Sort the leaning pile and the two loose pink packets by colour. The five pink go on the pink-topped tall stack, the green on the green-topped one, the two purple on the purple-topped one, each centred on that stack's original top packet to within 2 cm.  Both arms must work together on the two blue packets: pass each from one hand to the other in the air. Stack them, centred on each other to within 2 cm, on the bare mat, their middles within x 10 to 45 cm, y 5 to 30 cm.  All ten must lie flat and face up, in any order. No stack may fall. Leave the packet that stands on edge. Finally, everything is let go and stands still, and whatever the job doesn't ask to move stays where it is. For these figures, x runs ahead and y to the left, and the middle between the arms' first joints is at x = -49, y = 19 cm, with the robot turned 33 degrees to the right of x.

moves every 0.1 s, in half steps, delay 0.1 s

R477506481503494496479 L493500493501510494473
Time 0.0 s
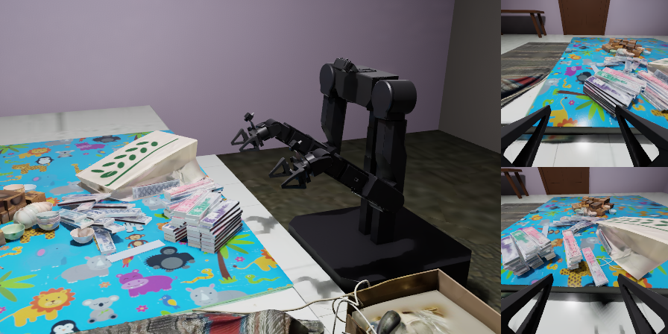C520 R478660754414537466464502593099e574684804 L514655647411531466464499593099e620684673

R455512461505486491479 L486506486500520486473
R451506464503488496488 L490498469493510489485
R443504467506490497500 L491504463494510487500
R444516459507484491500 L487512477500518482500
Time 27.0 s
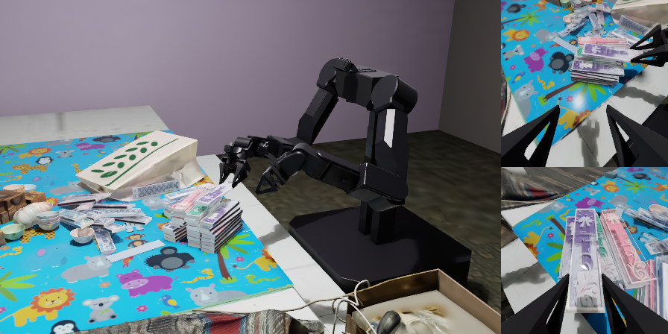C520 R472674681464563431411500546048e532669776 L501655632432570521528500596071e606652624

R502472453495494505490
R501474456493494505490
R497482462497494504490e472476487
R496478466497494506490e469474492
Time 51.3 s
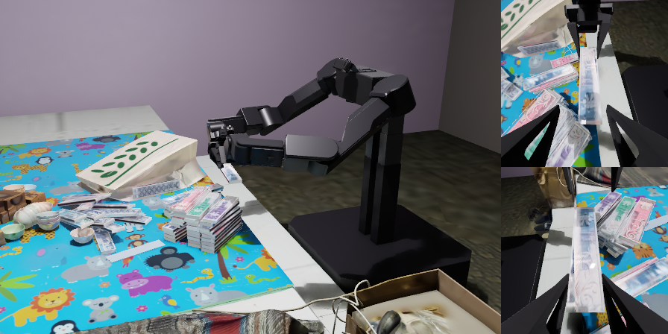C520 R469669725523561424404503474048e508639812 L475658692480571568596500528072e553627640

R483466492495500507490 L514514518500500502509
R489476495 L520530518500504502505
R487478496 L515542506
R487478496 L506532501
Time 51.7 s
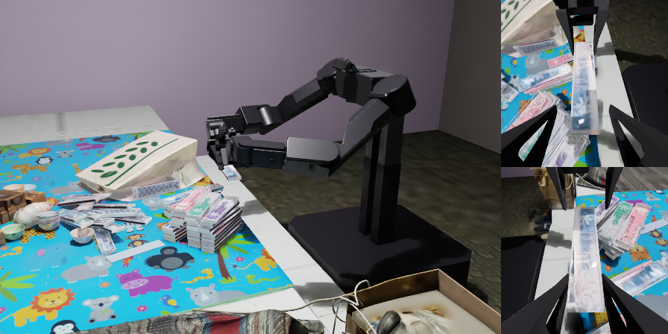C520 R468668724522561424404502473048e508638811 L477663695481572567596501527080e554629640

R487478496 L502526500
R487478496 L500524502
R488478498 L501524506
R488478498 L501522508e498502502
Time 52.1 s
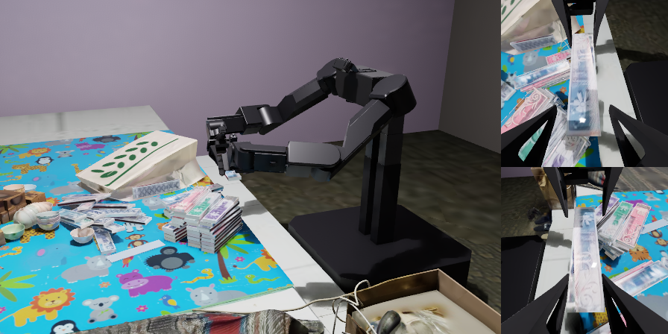C520 R469668724522561424404502473048e508638811 L477667694480572567596502527080e555632640

R488478498 L501520506e498498500
R488478498 L504522498
R488478498 L499514492
R488478498 L499514492
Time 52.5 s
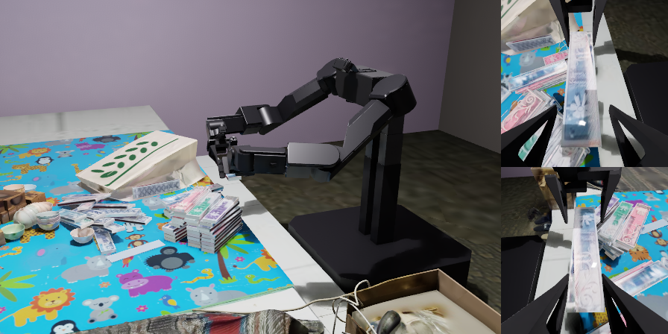C520 R468667724522561424404502473048e507638811 L477669696480571568596502527080e555632641

R490482497 L500510496
R496492499 L500508498
R498496500 L500506500
R498496498 L500504500
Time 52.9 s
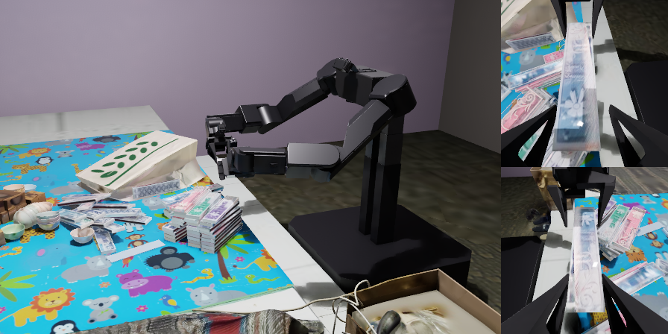C520 R467666724521561423404500474048e507637811 L477670695480571568596502527080e555632641

R498496500 L500504500
R498496498 L500504500
R498496498 L500504502
R498496498
R498496498
R498496498
hold
L500504502
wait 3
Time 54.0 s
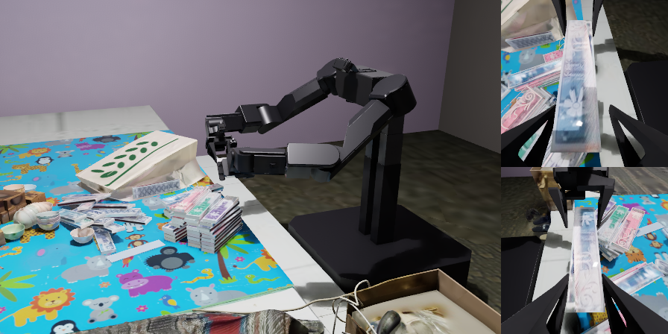C520 R467665724521560423404500474048e507637811 L477671695480571568596501527080e555632641

hold
L494482499
L487464492
L487468492
L487478494
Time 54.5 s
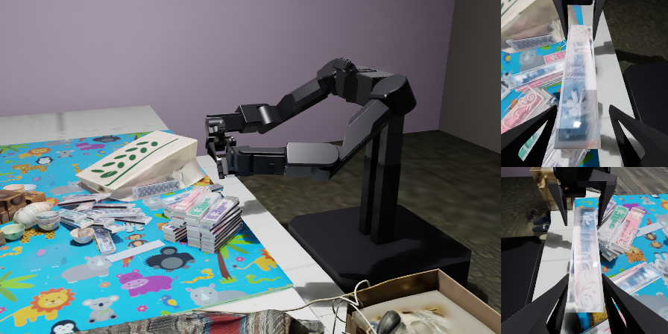C520 R467665724521560423404500474048e507637811 L475666694480570569596501528080e554631641

hold
hold
hold
hold
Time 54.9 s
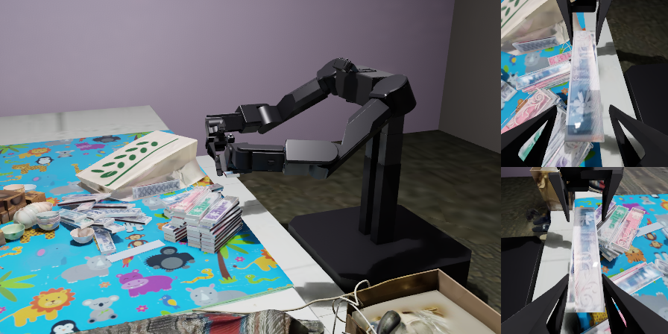C520 R467665724521560423404500474048e507637811 L475666694480570568596501528080e553629641

hold
hold
hold
hold
L500498500500500500460
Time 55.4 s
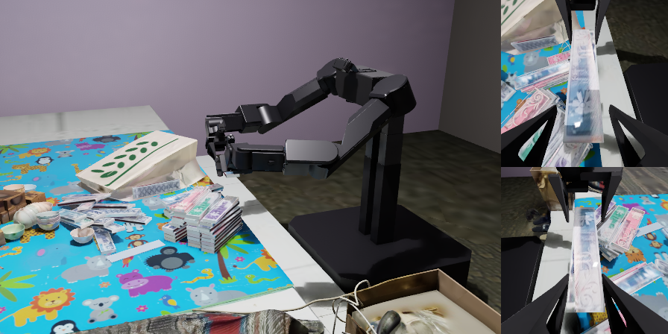C520 R467665724521560423404500474048e507637811 L475666694480570568596501528080e553629641

L500498500500498500460
L500498500500500500470
L500498500500500500488
L500498500500500500488
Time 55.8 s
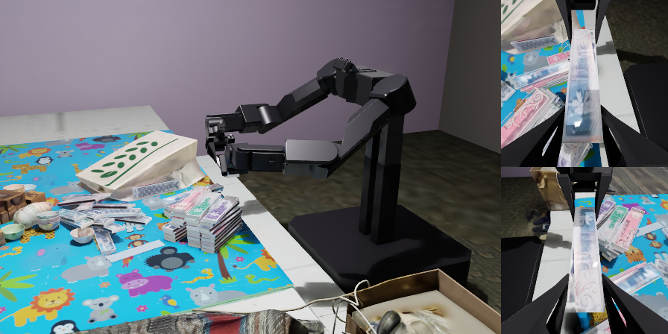C520 R467665724521560423404500474048e507637811 L475666694480571568596500528048e553629641

L500496500500500500488
hold
hold
hold
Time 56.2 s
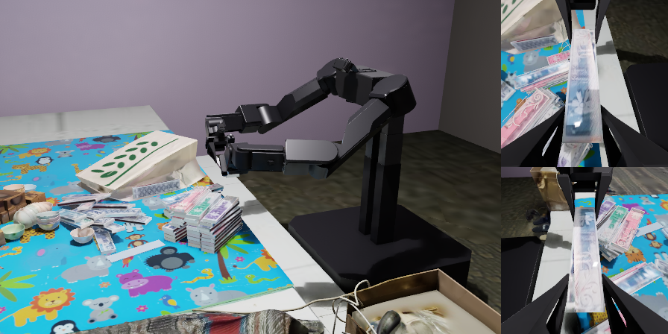C520 R467665724521560423403500474048e507637811 L475666694480571568596500528048e553629641

hold
R500500502500500500530
R500500500500500500530
R500500500500500500523
R500500500500500500505
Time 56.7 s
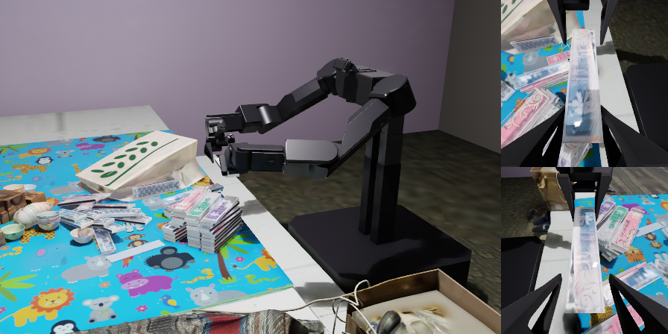C520 R467665724521560423404500474076e507637811 L475666694480571568596500528048e553629641

hold
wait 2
R498488514
R494474529
R485452522500510500500 L506496469500488500490
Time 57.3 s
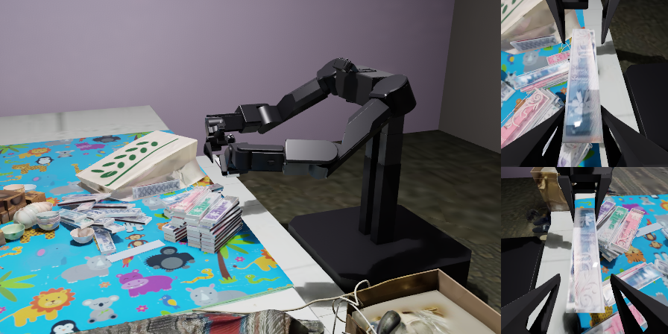C520 R467663724522559422404501473076e507636812 L475666694480571568596500528048e555629640

R474446519504520501500 L511490440500476500490
R476452503502522504500 L528496418498470502490
R473464491500524504500 L533502407500466500490
R481480494500516504500 L531498440500478502490
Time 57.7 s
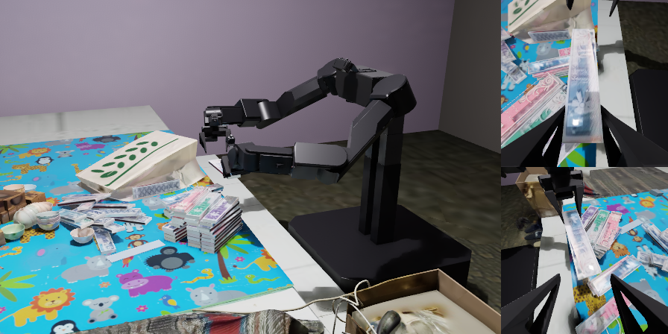C520 R459654725507560421400502493076e506633816 L477665682467571562588499547048e562632633

R473494497500520502500 L526490448500480504490
R461506495500528502500 L527488444500474502490
R475506495498520500500 L531496440500476500490
R489526489498518498500 L534500433498476500490
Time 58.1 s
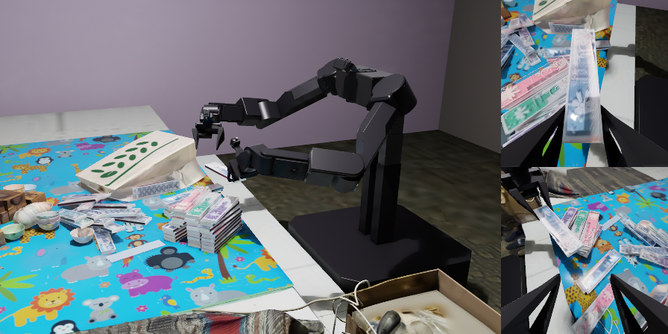C520 R450652726491561421401499510076e506633816 L481664671457571556579500561048e574635626

R486544486500524498500 L533494438500472502490
R501550488499518494500 L532494448500480502490
R511572493501518492500 L535498439498478500490
R507580495501526494500 L530496436498470500490
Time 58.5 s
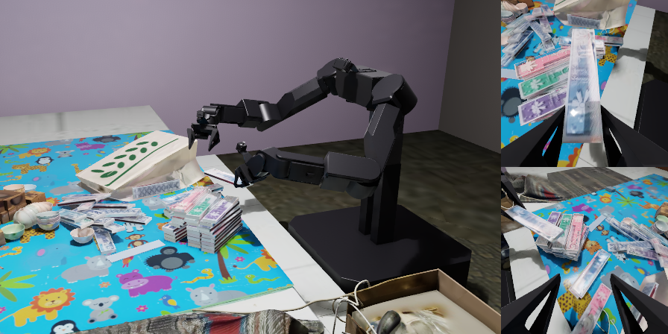C520 R442654724475560424404497529076e508637814 L485664661448571548567499575048e585638621

R520572496499518494500 L534496445498478502490
R527574493499516494500 L535500441498478500490
R520576496500524496500 L532498434498470500490
R528570495499518494500 L531500442498476502490
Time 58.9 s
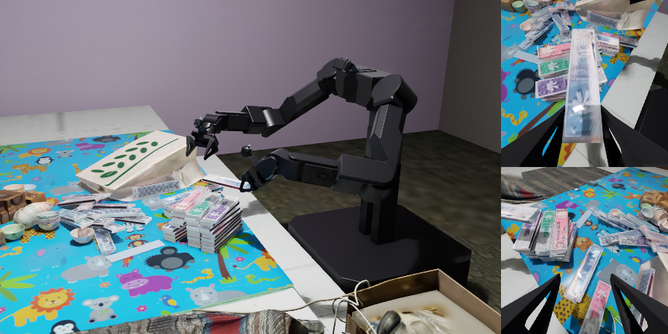C520 R439663724460559430412497547076e512644813 L490663650439570537551499586048e594639618

R533578492501518492500 L535504441498478500490
R524576497501524496500 L534504435498472500490
R532568494499518494500 L531502444496476500490
R535576494499518492500 L535508439496476500490
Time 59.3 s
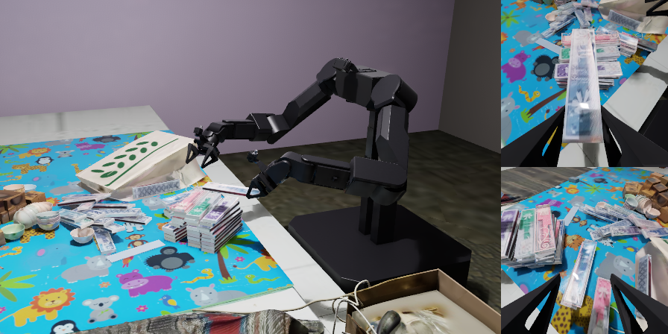C520 R440672723450559437420498561076e516651811 L495665638434571525535499594048e604640616

R528576497499526494500 L533508438498472502490
R532572496499518494500 L534510445498478500490
R537574493499510492500 L533520443498476498490
R526572501501512494500 L529526440498470500490
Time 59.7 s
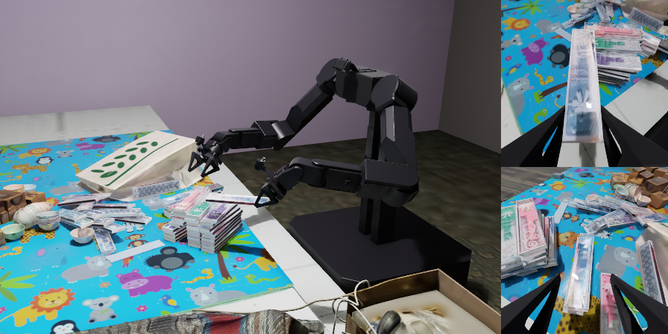C520 R439678723441559444430498571076e520656807 L499667630430570515520499598048e610640616

R527570503501510494500 L529528454498478498490
R531570502501506492500 L524544465498478498490
R527572509503506492500 L514552468498470500490
R526568513505506491500 L514550484502478498490e511538525
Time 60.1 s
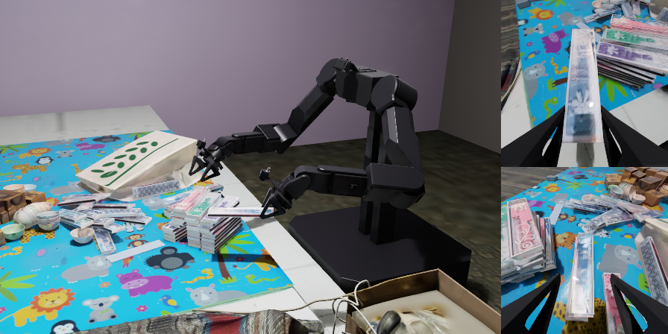C520 R439682722436556447435498576076e522659805 L504675617429570496496502600048e615644618

R527564509503504490500 L502560514504480500490e498552536
R527560507503502492500 L490568513504472501490
R527556509503502492500 L497564521506480499490
R528556511505502489500 L497570521504478498490
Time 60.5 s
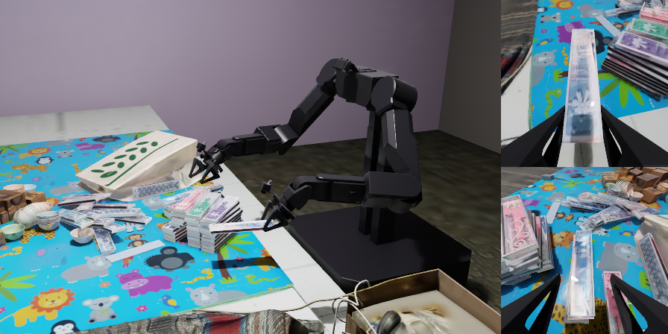C520 R439684722435557449437498578076e523660804 L503685619429570486481500598048e614652624

R527552509503500492500 L497570510502472498490
R527548507503500492500 L495572527506478497490
R526550511503500492500 L499568528503488496490
R525550509503500492500 L502556514503490496490
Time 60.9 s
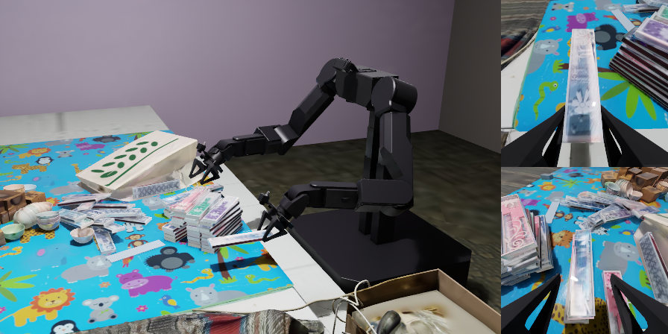C520 R439684722435557449437498578076e523660804 L501695621432569475466500594048e611659630

R526550511503500492500 L504546503501490496490
R527550509503500492500 L503542508502494498490
R527550509503500492500 L503538512502496498490
R527548509503500492500 L505536509501494496490
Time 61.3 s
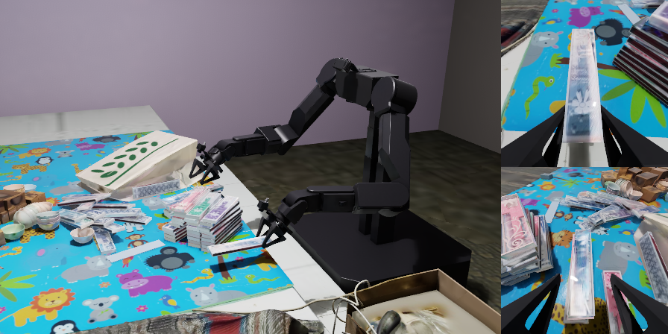C520 R439684722435557449437498578076e523660804 L501699620433569471461500592048e610662633

R527548509503500492500 L503534510503496496490
R527548509503500492500 L501532512504496498490
R527548509503500492500 L503532508
R527548509503500492500 L503528512
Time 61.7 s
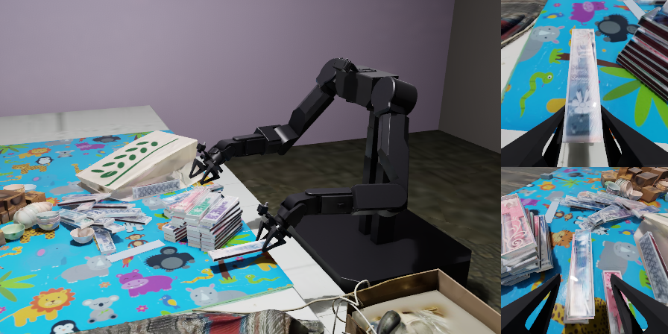C520 R440686722436557449437498578076e523661804 L501703621434569469458500591048e609663635

R521536505503500494500 L505524509
R508514501 L505518507
R502504498 L505516507
L505516507
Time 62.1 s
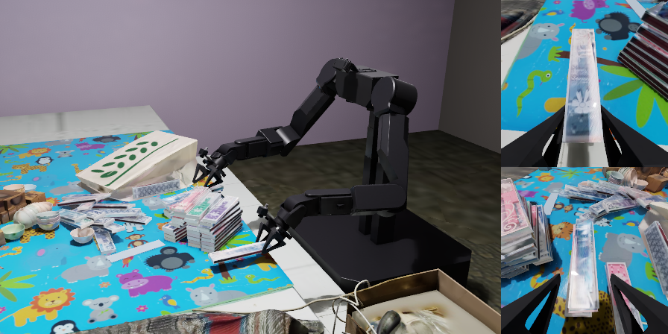C520 R442690723437560450437499578076e525662805 L501704621434569469457499590048e609664635

R502504500 L505516507e499510512
R502504500 L503512508e499510512
R502504500 L501508506
L500500496
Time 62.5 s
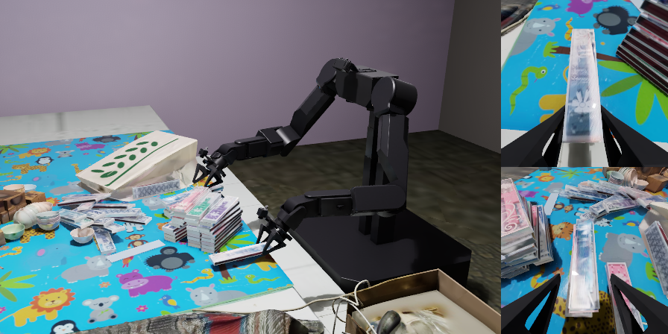C520 R443690723437560450437499578076e525662805 L501706623435570471458500591048e609665637

L501498492
L501498494
L501498494
L501498494
L501498494
L501498494
L501500496
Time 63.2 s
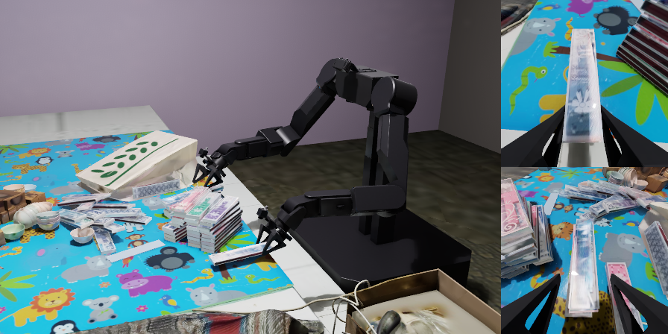C520 R442690723437560450437499578076e525662805 L501706622435570470458500591048e609665637

hold
hold
R502510502 L502508500498498500490
R504518501 L502512502
R506524503 L503516508498500502490
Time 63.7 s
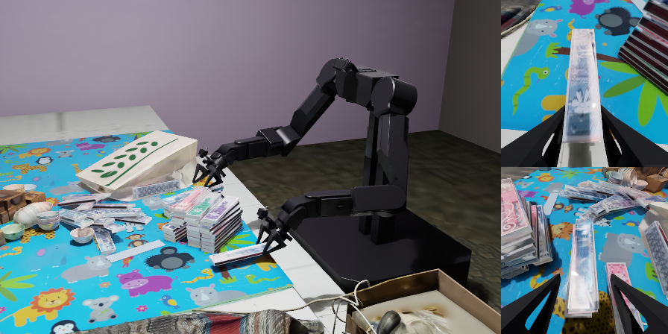C520 R442691723437559450438499578076e525663805 L502707622435570469457501590048e609665637

R508520501 L501514508
R506516501 L501514508
R504516498 L499514506
R504518498 L497512506
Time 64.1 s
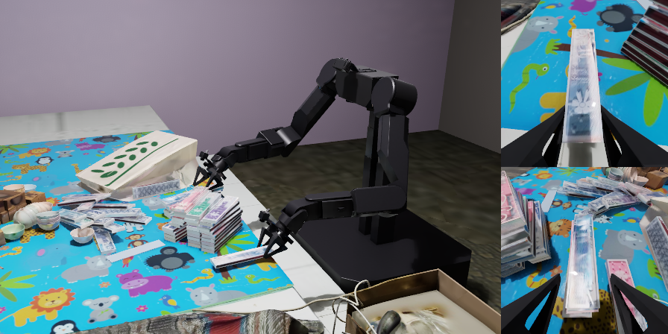C520 R443693724437559451438499579076e526663805 L502709622435568468457501590048e610666638

R506518497 L497510508
R506512497 L499508506
R504508500 L497506508
R504506500 L499506508
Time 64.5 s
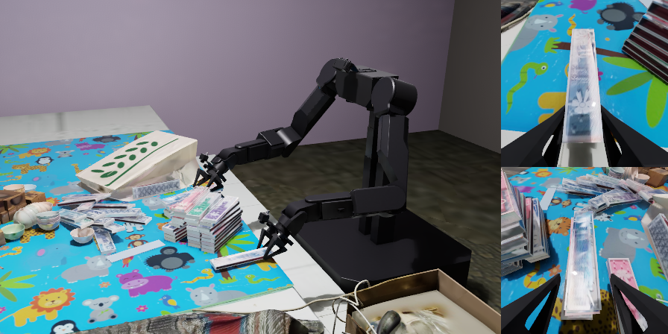C520 R443695724437560451438499579076e526663804 L502710621435569468457501590048e609666638

R504504500 L497504508
R504504500 L499502508
R504504498 L497502508
R504504498 L497502508
R504504498 L497500508
R504504498 L497500508
R504504498 L497500508
R504504500 L497502508
R502502500 L497500508
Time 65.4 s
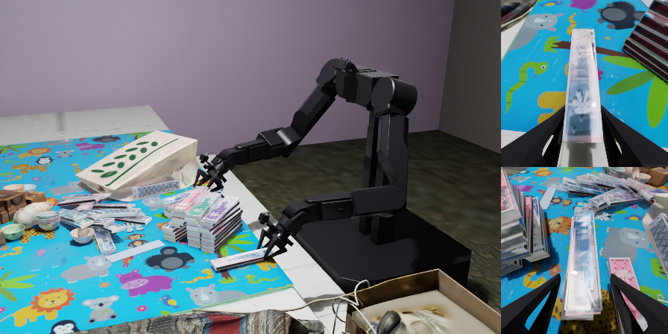C520 R443696724437560451438499578076e526663804 L502710621435569468457501590048e609666638

L497500506
L497500506
L499500504
L499500504
L499500504
L499500506
L497500506
L499500504
L499500504
L499498504
L499500504
L499500504
L499500504
L499500504
R500498500500500500460 L499500504500500502525
R500500500500500500460 L498498502500500502525
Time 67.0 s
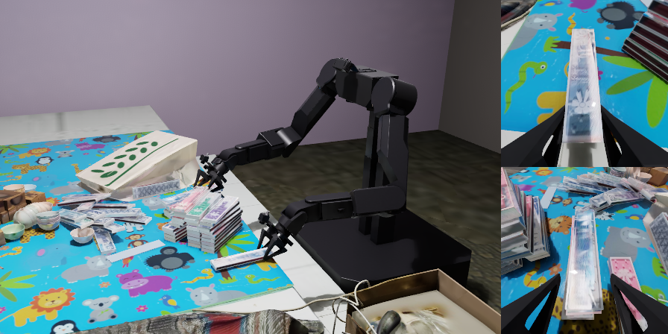C520 R443696724437560450438499578063e526664804 L502710622434568468457501590053e609666638

R500498500500500500472 L498500502502500500519
R500498500500500500488
R500498500500500500488
R498498500498500500488
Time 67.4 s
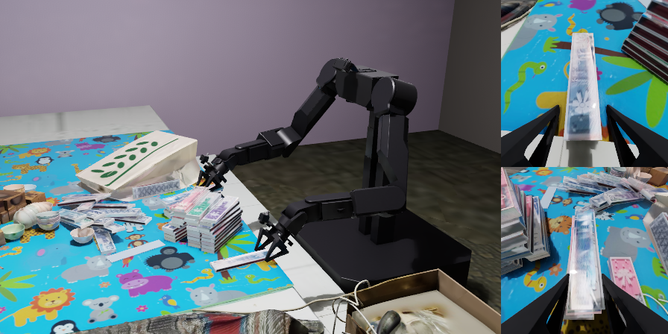C520 R443696723437560450437499578048e526663805 L502710622434568468457501590072e610666638

hold
R495464509500496500490 L497464504500510500500
R492430515500494500490 L497428506500520500500
R482410518496478502490 L491396507497532504500
R469402524495466509490 L491382491491536507500
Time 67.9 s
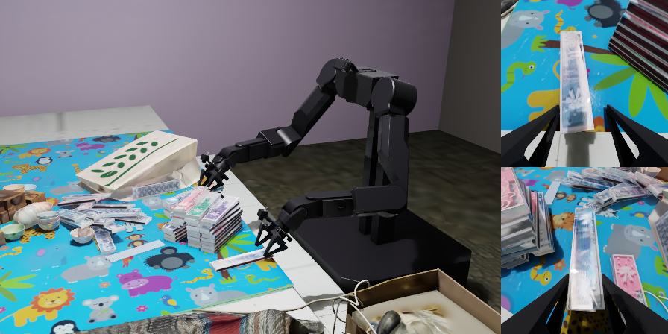C520 R447695723444564447432502573048e525662807 L502706627433571478466497594072e610665636

R448394539498468512490 L488386499491536505500
R442388537495470511490 L488396516492538503500
R456404538497470508490 L483402528495540505500
R466414538499468506490 L483406528492540503500
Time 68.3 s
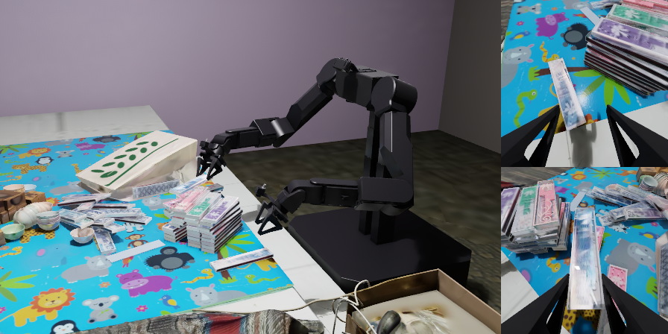C520 R446681728462561430413502549048e519652816 L498686633428570500497497600072e610655626

R483422528501470506490 L483416526492536503500
R490424519499474508490 L483424528494532503500e475468479
R497436508497480506490 L490446517494522503500e482478486
R502444502499480506490 L487448522496522502500
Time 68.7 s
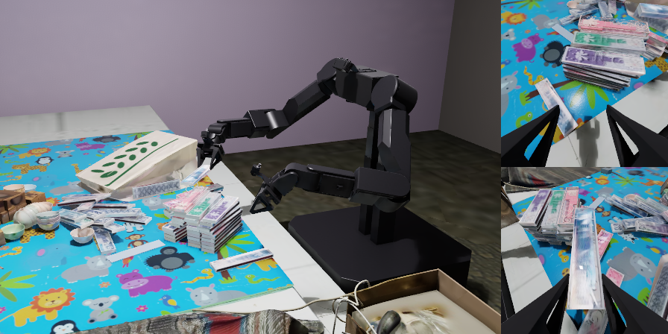C520 R449674732479561424404502529048e515644820 L495673640430569515520499598072e605649622

R512440499497474506490 L484444536496530500500
R502442498497480506490 L483448522494522503500
R500446496499480508490 L483456522496520502500
R513450492497474506490 L486464534498528498500
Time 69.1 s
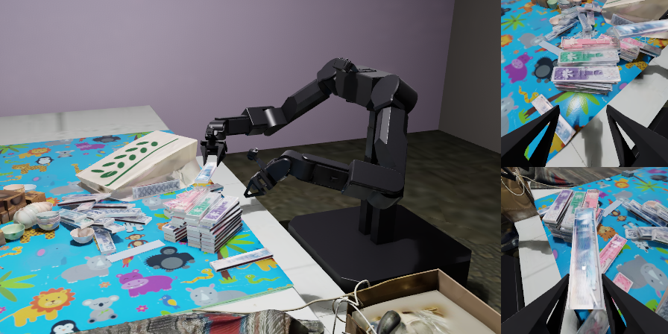C520 R456671730493561421401503510048e513641820 L493663648433569527538500593072e599645620

R505452491497480506490 L481468529498522498500
R504454487497480506490 L474458531498522502500
R514456480497474506490 L479462545498528500500
R505456479497480506490 L480468537498522498500
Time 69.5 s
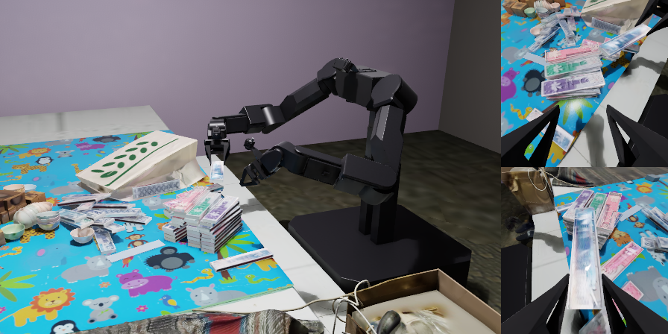C520 R463670729508562422400502492048e510639819 L490656657440570539556501583072e592641620

R501458476497484504490 L477464539500522500500
R506460471495480505490 L477468543500528498500
R499462474495486507490 L476472537498522500500
R491462479495492507490 L475474541498522500500
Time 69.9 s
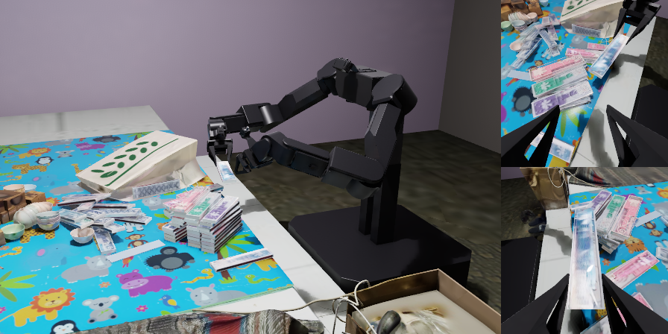C520 R467670726518561423402503480048e508637816 L485649666448569550570501572072e582636622

R492464485497492506490 L478480549498528498500
R488464485497494506490 L475484541500522498500
R486462484497496506490 L472486548500522500500
R484460484497496506490 L476500549498526498500
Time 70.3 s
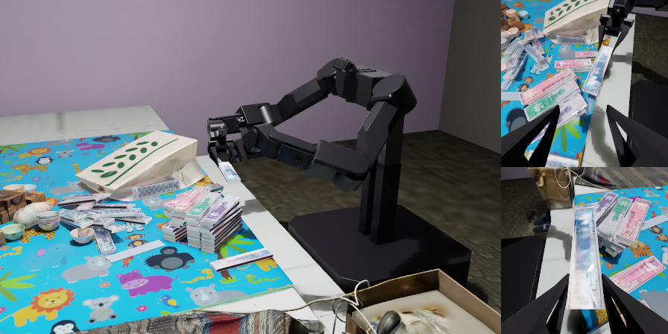C520 R469670726521561424403503476048e508637814 L483645675457569558581501559072e573633625

R484462486497496506490 L475504545500522496500
R482460486495500507490 L474512548500522498500
R482462488495500507490 L477524539498524498500e449472530
R483462490497500506490e486470500 L476528537498520496500e450474532
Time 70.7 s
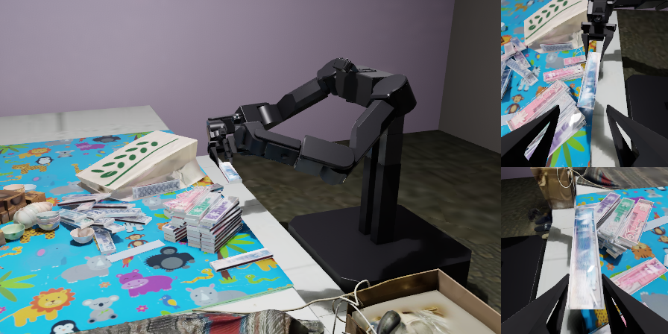C520 R469670725523561424403504474048e507636813 L479646686469569565591501542072e563629631

R483464490497500506490e484468500 L481530523496512497500
R481464496499500508490 L485528510500508498500
R478458499497502508490 L490532503500506496500
R478458501497500508490 L490526501
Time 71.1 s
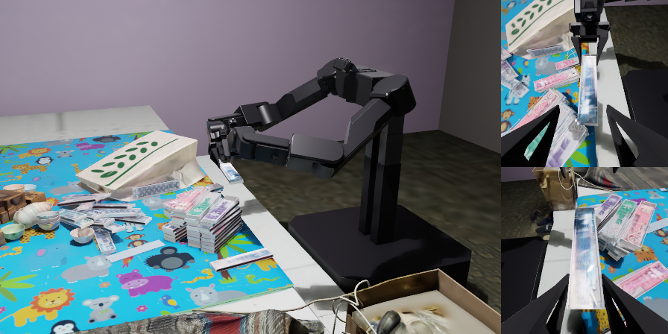C520 R470670723524560424404504474048e506635813 L476653691477570568595500532072e556627637

R478460501497500508490 L492516503498504498500
R476460499497502510490 L495512505
R476460499497502508490 L492512503498502500500
R478460501497502508490e487468506 L494512503500504500500
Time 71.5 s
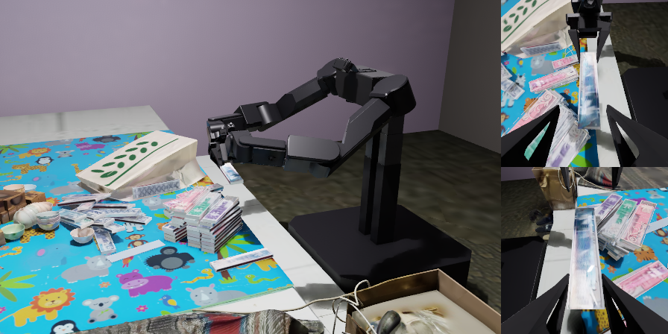C520 R470671724524561424404504473048e506634813 L476656693480570568596500529072e554627639

R478458499497502508490e487468508 L494512503
R478460503499500510490 L494508499
R479454497495500509490 L496500499
R481454496495500509490 L498498496
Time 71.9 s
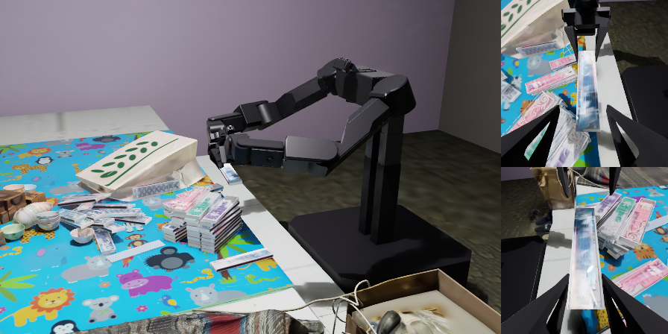C520 R469671724523561424403505474048e506633813 L475658694481571568596500527072e553628641

R481454496495500509490 L498498496
R481456496495500509490 L498498496
R481454496495500509490 L498498496
R479454497497500508490 L498498496
R481456496497500508490 L498498496
R481454494495500509490 L498498496
R481454496495500509490 L498498496
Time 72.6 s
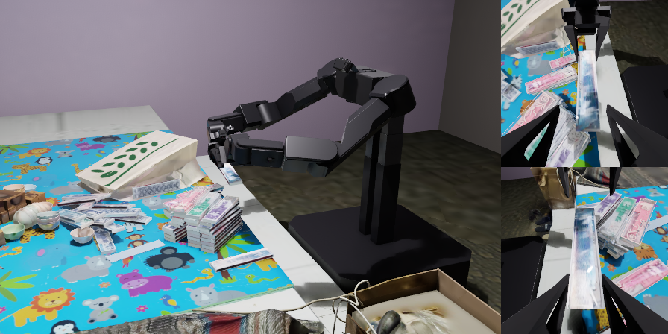C520 R470671724523561424404505474048e505633813 L475658693481571568596500528072e553628641

R481456496495500509490
R481456496495500509490
R481456496495500509490
R481456496495500509490
R481456496495500509490
R481456496495500509490
R481456496497500508490
R481458496497500508490
R486462498497500508490
R490472499497500506490
